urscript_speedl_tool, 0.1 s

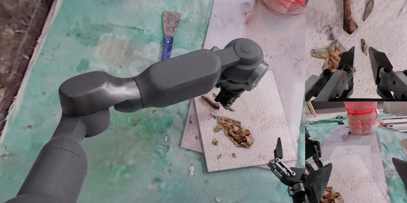R 359 834 228, 14 26 95, 99 0 -15, 88. L 230 979 383, 9 100 2, 68 -8 73, 21. Camera 1028, 0 93 37, 100 0 0

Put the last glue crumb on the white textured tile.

speedl(in_tool([0.000, 0.000, 0.000, 0.00, 0.00, 0.00]), a=5) # right
rq_move(0) # right
speedl(in_tool([0.051, -0.061, -0.091, 0.03, 0.07, 0.74]), a=5) # left
rq_move(76) # left
